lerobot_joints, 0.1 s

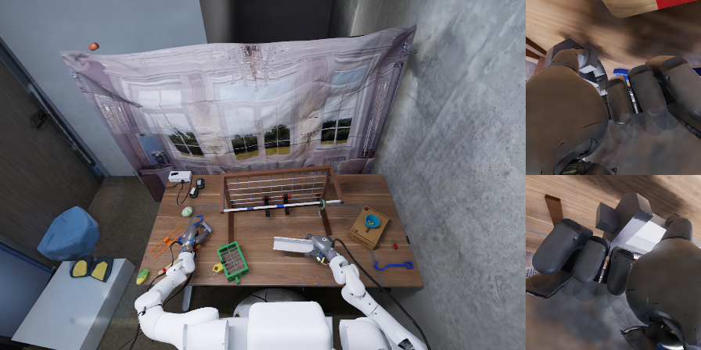R joints -82 -51 -9 -138 -40 -27 23, 432 -157 122, 12 25 -96, -99 14 -8, 61, tips -58 -134 232, -57 -213 233, -17 -147 130, 6 -146 128, 25 -145 122. L joints 31 64 70 -73 -24 -10 35, 591 399 22, 41 -42 -81, 73 69 1, 10, tips -73 156 215, -75 173 216, -37 148 124, -17 150 124, 3 154 118. Camera -89 39 1346, 63 2 -77, 0 -100 -3
{"right_j1.pos": -81.6, "right_j2.pos": -51.0, "right_j3.pos": -8.7, "right_j4.pos": -138.1, "right_j5.pos": -40.0, "right_j6.pos": -27.3, "right_j7.pos": 22.9, "right_grip.pos": 65, "right_thumb_x.pos": -58.0, "right_thumb_y.pos": -134.2, "right_thumb_z.pos": 231.8, "right_index_x.pos": -57.0, "right_index_y.pos": -213.0, "right_index_z.pos": 233.0, "right_middle_x.pos": -17.1, "right_middle_y.pos": -147.4, "right_middle_z.pos": 129.8, "right_ring_x.pos": 6.1, "right_ring_y.pos": -146.4, "right_ring_z.pos": 127.9, "right_little_x.pos": 24.9, "right_little_y.pos": -144.7, "right_little_z.pos": 121.9, "left_j1.pos": 30.7, "left_j2.pos": 63.9, "left_j3.pos": 69.6, "left_j4.pos": -72.8, "left_j5.pos": -23.6, "left_j6.pos": -10.1, "left_j7.pos": 35.2, "left_grip.pos": 10, "left_thumb_x.pos": -72.7, "left_thumb_y.pos": 155.6, "left_thumb_z.pos": 215.4, "left_index_x.pos": -74.8, "left_index_y.pos": 173.4, "left_index_z.pos": 216.3, "left_middle_x.pos": -36.6, "left_middle_y.pos": 148.3, "left_middle_z.pos": 124.4, "left_ring_x.pos": -17.0, "left_ring_y.pos": 150.3, "left_ring_z.pos": 123.7, "left_little_x.pos": 2.9, "left_little_y.pos": 154.2, "left_little_z.pos": 117.8}

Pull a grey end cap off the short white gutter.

{"right_j1.pos": -81.6, "right_j2.pos": -51.0, "right_j3.pos": -8.7, "right_j4.pos": -138.1, "right_j5.pos": -40.0, "right_j6.pos": -27.3, "right_j7.pos": 22.9, "right_grip.pos": 20, "right_thumb_x.pos": -58.1, "right_thumb_y.pos": -134.0, "right_thumb_z.pos": 231.8, "right_index_x.pos": -56.9, "right_index_y.pos": -212.9, "right_index_z.pos": 233.0, "right_middle_x.pos": -17.1, "right_middle_y.pos": -147.4, "right_middle_z.pos": 129.8, "right_ring_x.pos": 6.1, "right_ring_y.pos": -146.4, "right_ring_z.pos": 128.0, "right_little_x.pos": 24.9, "right_little_y.pos": -144.7, "right_little_z.pos": 121.9, "left_j1.pos": 30.6, "left_j2.pos": 63.8, "left_j3.pos": 69.7, "left_j4.pos": -73.1, "left_j5.pos": -23.4, "left_j6.pos": -9.4, "left_j7.pos": 35.2, "left_grip.pos": 27, "left_thumb_x.pos": -72.6, "left_thumb_y.pos": 155.6, "left_thumb_z.pos": 215.4, "left_index_x.pos": -74.7, "left_index_y.pos": 173.3, "left_index_z.pos": 216.2, "left_middle_x.pos": -36.6, "left_middle_y.pos": 148.3, "left_middle_z.pos": 124.4, "left_ring_x.pos": -17.1, "left_ring_y.pos": 150.4, "left_ring_z.pos": 123.5, "left_little_x.pos": 2.9, "left_little_y.pos": 154.2, "left_little_z.pos": 117.8}
